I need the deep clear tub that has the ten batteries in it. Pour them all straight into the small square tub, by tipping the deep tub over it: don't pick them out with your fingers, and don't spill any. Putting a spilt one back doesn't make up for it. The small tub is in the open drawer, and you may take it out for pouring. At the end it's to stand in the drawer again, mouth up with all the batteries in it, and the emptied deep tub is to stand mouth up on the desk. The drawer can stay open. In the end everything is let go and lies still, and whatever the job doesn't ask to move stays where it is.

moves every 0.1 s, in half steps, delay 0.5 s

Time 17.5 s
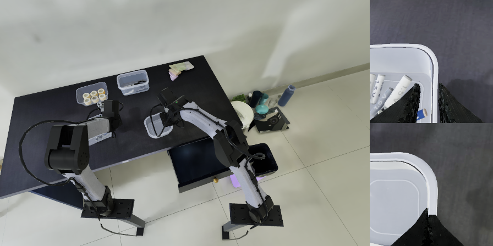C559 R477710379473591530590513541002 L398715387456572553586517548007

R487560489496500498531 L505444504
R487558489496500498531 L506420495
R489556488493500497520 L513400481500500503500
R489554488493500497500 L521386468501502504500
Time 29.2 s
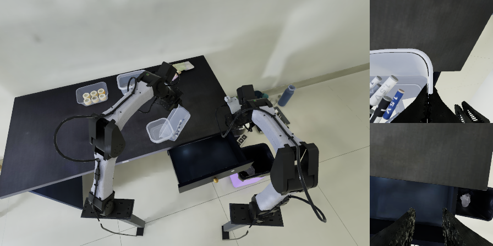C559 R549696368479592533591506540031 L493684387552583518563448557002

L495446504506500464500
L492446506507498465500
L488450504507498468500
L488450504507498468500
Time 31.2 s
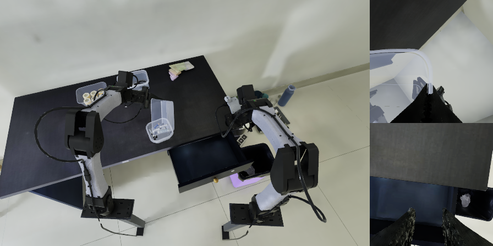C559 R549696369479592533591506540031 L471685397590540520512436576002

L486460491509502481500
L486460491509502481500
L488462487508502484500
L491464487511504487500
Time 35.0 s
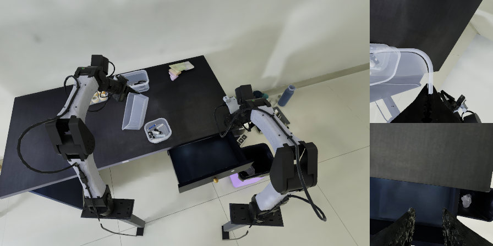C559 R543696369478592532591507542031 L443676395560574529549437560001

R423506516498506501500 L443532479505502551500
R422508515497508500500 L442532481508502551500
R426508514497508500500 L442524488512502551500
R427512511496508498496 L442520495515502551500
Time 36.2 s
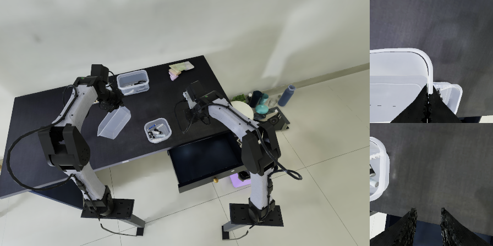C559 R501698378472591531589512544028 L423688388516592536577465553002

R466554490489506491500 L433516509519502558500
R486554488490506490500 L429514512521502559500
R506546488493506490500 L438504513519502553500
R511532492494504492500 L443498517521500549500
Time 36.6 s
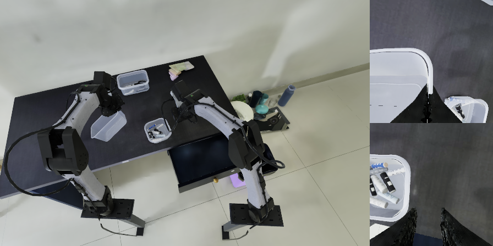C559 R486700380470590531589514544028 L417694387500592540583478551002

R514526495496504491500 L447490519520500545500
R514524495496504491500 L449490515519500543500
R513524493497504492500 L453486514517498540500
R514524495495504494500 L457484512514498537500
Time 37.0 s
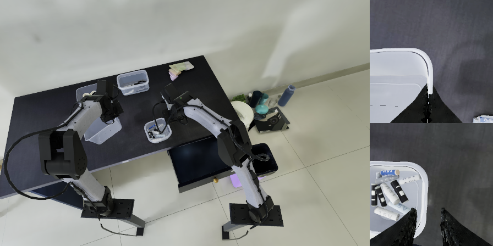C559 R480706379471591528589515543028 L410701385483588544588493548002

R513522493495502494500 L464478511512496531500
R513522493495502494500 L465478510513496528500
R510522493495502494500 L466480507513496528500
R510520493495502494500 L464484504510496527500
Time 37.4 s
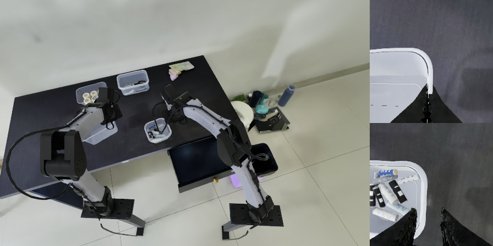C559 R480706379471592528589515543028 L405705386473583549589502546002

R508514494 L464484504508496529500
R505506494 L467478506509494526500
R504500495 L474478504508494521500
R502500496 L478478504507494520500
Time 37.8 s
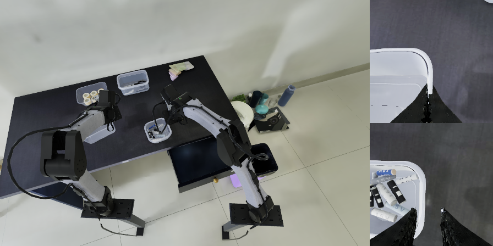C559 R480707379473592528590514542028 L403706386468579552589507545002

R502498496 L480480502506494518500
L478480501505494516500
L478480501505494516500
R498496501 L482482498503494515500
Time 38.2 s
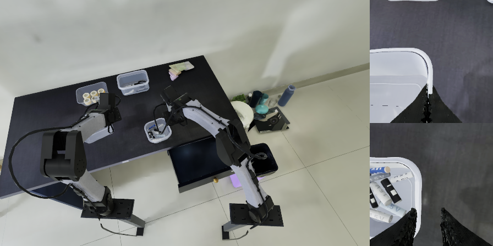C559 R481709379475593527590513541028 L401706387464576554589511544002

R498496501 L486486498503494510500
R497496502 L489490498502496506500
R497496502 L494496499
R497496502
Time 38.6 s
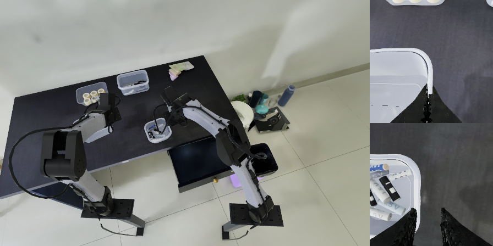C559 R482709379475593526590512541028 L400706387462575554589513545002

R497496502
R497496502
R497496502
R491498501 L502514499
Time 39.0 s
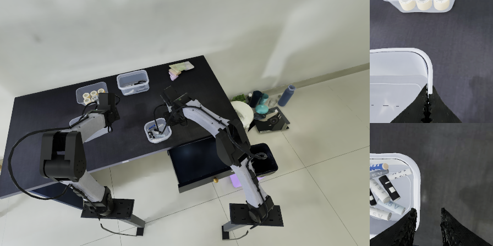C559 R482709378475593526590512541028 L398704387457572555587516547002

R483498500 L503528500
R477502499 L503540500
R474506499 L502548503
R476512498501500502500 L502548506
R479516498 L502548506
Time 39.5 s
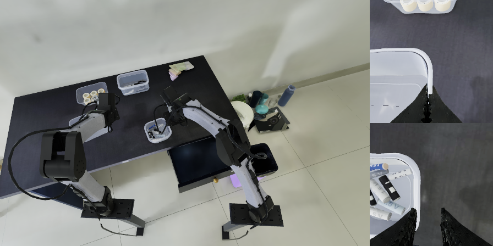C559 R482709379475593526590512541028 L398704387457572555587516547002

R486526501 L502544506
R491534504 L501540504
R493540507 L502536503
R496544508 L501536502494500499500
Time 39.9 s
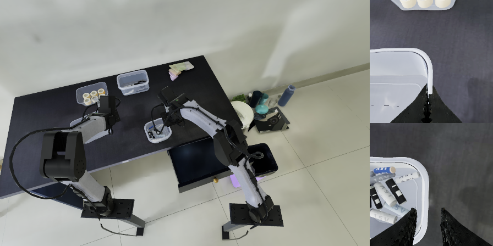C559 R478710378475593526590513542028 L398707386457571556587515547002

R494538509 L502536499493500500534
R494532509 L502534499493500500534
R494524509505502504500 L500534497493500500521
R494520509 L500534497492500499500
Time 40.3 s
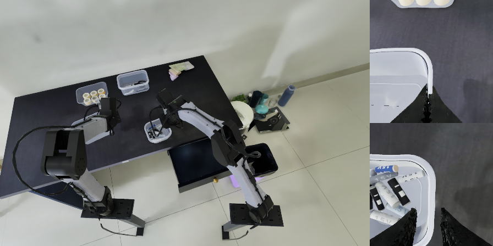C559 R477714377475593525590513542028 L398709387457570557587515548002

R494516509 L507524490490502500500
R496512508 L513510481492502499500
R496514505503502500486 L525478467
R498514504503502500486 L536454451
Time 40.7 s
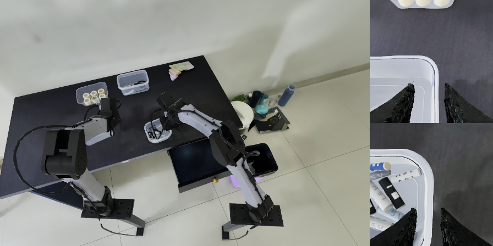C559 R477718377475593525590513541028 L398709387457570557587514548034

R498512504501500502493 L530450453
R498512504501500502485 L521434458497496500507
R497506502501500502485 L514436455494494499507
R500504503 L514438458492494499500
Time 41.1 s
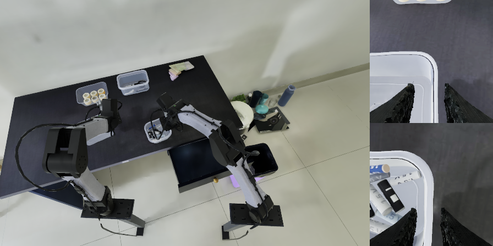C559 R476718378475593527590513541018 L400711385458571556587516546034

R500504500 L512414469496496498528
L506400478499494498528
L505400476496496498514
L502430476494496499500
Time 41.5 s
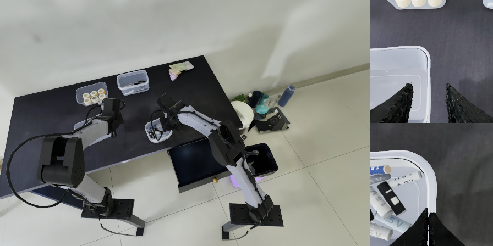C559 R476719378475593527590513541002 L404704381458571557588516545040

R500496500 L502444472494496499527
R500488500 L503452470492496499527
R500488500 L502454476494498499514
R500476500 L503458483
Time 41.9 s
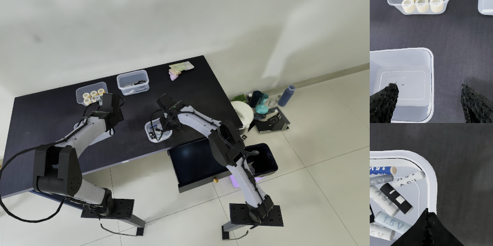C559 R476719378474593527590513541002 L406689380458570558588515546067

R500466500 L502472482
R500458500 L500478483
R500452500 L502476486
R500452500 L501474487
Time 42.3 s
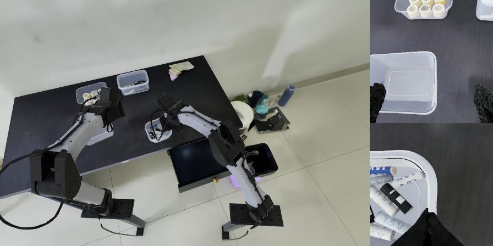C559 R476719378474593527590513541002 L406685379457571556587517546094

R497448500 L500476490
R495442504 L500484493
R494436505 L499496496
R495434506504500505499
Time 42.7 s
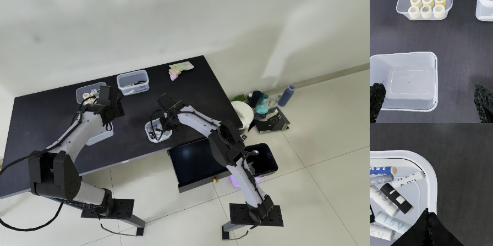C559 R476719378475593526590512541002 L406684378457572554587518545094

R495442504
R497450502
R496454501
R497456502
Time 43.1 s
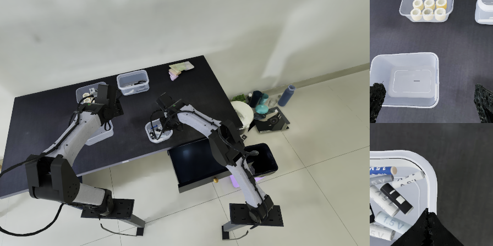C559 R476717378476594526591512541002 L406681377457572555587516546094

R495456504
R495456504
R494460505504500505499
R496472501
